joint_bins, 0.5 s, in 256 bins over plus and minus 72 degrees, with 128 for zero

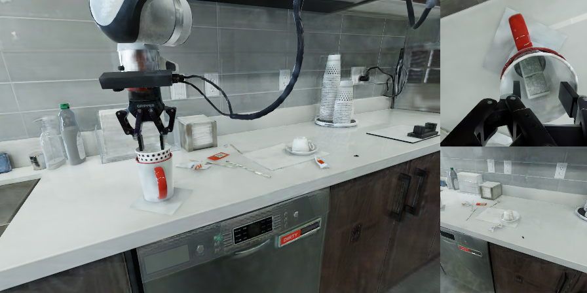R joints 22 28 10 -85 -5 113 50, 602 348 144, -2 0 -100, 31 95 -1, 48. Camera 41 398 310, 88 -36 -31, -39 -92 -4

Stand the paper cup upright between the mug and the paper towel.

128 129 128 126 128 131 128 139
